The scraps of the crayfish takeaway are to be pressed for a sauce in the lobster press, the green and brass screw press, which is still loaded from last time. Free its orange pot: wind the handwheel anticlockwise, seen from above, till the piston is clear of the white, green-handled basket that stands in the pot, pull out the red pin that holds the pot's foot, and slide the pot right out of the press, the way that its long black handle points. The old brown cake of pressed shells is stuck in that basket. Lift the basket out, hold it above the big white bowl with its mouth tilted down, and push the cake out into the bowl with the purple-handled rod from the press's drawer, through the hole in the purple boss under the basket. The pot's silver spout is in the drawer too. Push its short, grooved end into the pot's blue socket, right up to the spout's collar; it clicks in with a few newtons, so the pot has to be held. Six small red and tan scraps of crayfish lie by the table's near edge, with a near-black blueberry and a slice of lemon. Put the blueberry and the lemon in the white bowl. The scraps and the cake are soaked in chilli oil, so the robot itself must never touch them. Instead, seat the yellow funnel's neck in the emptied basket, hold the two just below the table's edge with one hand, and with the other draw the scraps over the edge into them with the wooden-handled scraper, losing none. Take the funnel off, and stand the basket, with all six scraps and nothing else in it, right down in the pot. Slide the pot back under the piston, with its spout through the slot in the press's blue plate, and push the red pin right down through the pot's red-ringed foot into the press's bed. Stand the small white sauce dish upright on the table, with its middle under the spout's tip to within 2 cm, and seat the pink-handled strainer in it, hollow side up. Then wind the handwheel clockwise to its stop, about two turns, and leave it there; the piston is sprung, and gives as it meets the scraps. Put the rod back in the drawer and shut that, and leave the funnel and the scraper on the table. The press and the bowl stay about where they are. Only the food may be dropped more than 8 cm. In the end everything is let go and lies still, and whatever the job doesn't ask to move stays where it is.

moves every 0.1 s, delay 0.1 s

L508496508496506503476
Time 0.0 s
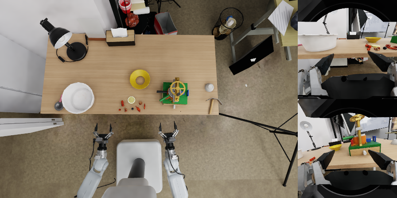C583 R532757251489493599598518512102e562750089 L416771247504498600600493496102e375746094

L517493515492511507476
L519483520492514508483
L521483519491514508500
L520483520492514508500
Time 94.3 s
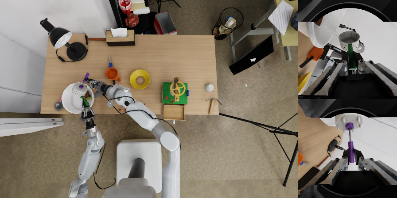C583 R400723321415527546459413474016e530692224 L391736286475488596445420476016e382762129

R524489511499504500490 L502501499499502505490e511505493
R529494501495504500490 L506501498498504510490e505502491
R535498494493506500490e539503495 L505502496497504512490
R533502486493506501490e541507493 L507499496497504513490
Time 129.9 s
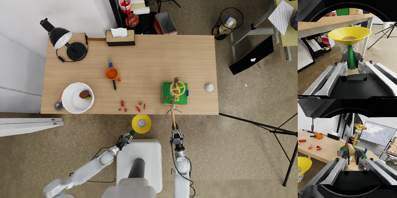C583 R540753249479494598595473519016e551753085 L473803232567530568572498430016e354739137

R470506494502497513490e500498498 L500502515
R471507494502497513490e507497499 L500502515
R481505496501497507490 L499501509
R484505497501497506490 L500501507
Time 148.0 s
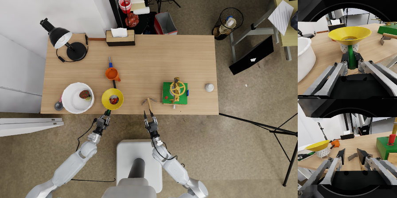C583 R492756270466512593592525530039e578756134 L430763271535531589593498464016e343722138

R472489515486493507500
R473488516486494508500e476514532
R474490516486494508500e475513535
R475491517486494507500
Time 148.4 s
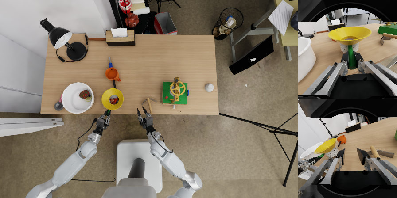C583 R480754274454528584585542532039e570761147 L430763271535531589593498464016e343722138

R476492518485494506500
R475491518485494507500
R475491519485494507500e492488550
R487495513492497504500e510482536
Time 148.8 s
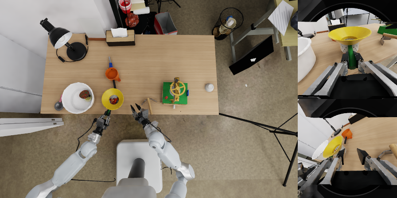C583 R468752279442541570576559528039e561762161 L430763271535531589593498464016e343722138

R490497512494498502500
R483501507490496503500
R483496510490496504500e501483533
R494496509495498502500e515479524
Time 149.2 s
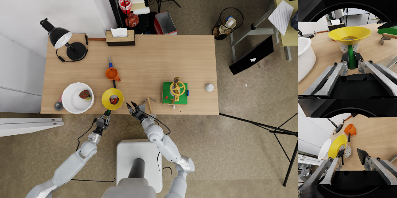C583 R461750282436546562571566524039e561758173 L430763271535531589593498464016e343722138

R497500508496499500500
R491501504495498501500
R491499505495498502500e509482518
R493499505496498502500e516478518
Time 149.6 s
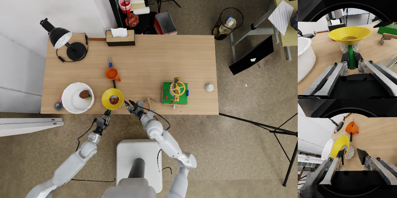C583 R458750284434548558569569521039e563752180 L430763271535531589593498464016e343722138

R497500506497498500500
R494500504496498500500
R494500504496499501500e507484514
R495500503e512481512
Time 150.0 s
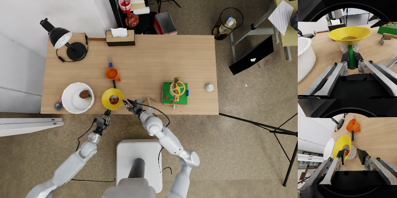C583 R456749285431549553567572519039e566747185 L430763271535531589593498464016e343722138

R501502502
hold
hold
hold
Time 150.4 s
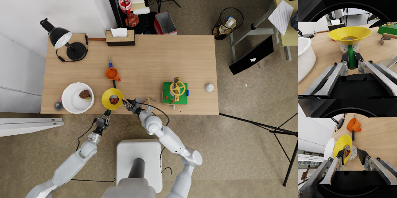C583 R456750286432550553567571519039e567743188 L430763271535531589593498464016e343722138

hold
R493508510
R485515519500499499500
R488514514e494491515
R492510510e499488512
R492509510
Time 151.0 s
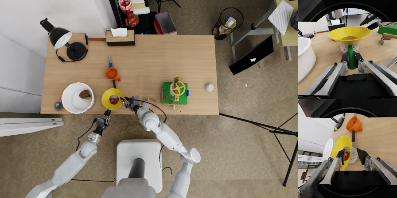C583 R452754291432550553567571520039e565742192 L430763271535531589593498464016e343722138

R493507506500500499460
R496503502499500499460
R500500501500501500472
R499500500500500500492
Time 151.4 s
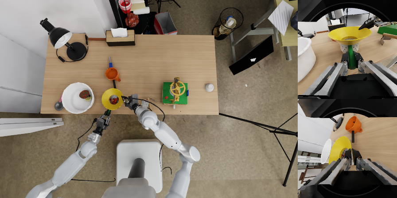C583 R450755293432551553568571519003e564741193 L430763271535531589593498464016e343722138

hold
hold
hold
R500490500
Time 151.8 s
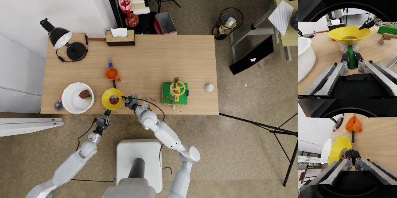C583 R450756293432551553568571519003e564740194 L430763271535531589593498464016e343722138

R500480500
R499471501e505484511
R499469501e506482512
R501482501
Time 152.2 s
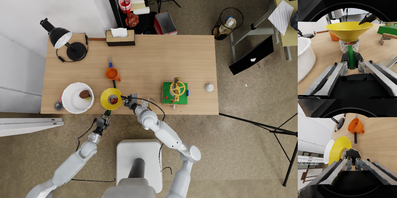C583 R450747293432551552568571519003e565737196 L430763271535531589593498464016e343722138

R501493501
hold
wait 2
R514500508500505500497
R527500515500509500497
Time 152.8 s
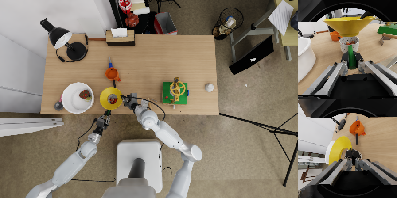C583 R451746294433551554568571518003e566735197 L430763271535531589593498464016e343722138

R534500519500510500497
R521500511500506500497
R521501512500506500497
R527502515500508500497
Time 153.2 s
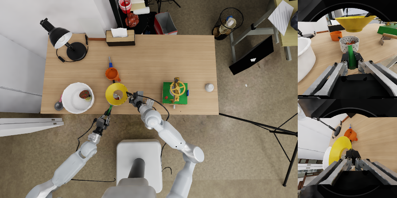C583 R461746299439551560570571511003e569735195 L430763271535531589593498464016e343722138

R535503520500510500497
R534507519500510500497
R533511518500510500497
R532512517500510500497
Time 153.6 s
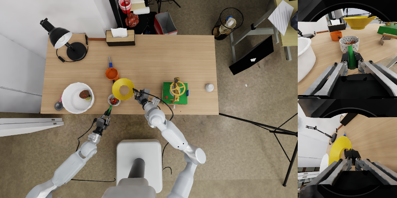C583 R474748307448551569571571501003e571736193 L430763271535531589593498464016e343722138

R531515517500509500497
R530518517499509500497
R531520517499509500497
R519512510500505500497
